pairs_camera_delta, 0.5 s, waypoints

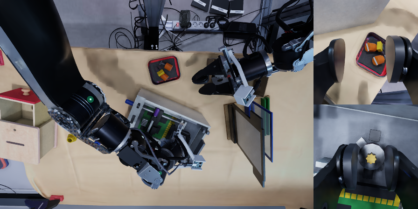R 91 114 528, 50 -16 85, -26 91 32, 28. L 118 -52 426, -83 32 47, -56 -55 -62, 43. Camera 553, -2 32 -95

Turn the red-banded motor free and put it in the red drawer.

R: position x=-12 y=+16 z=-50 rotation rx=+0.6 ry=-0.6 rz=+1.3 grip=-28 | L: position x=+0 y=+0 z=+0 grip=+1
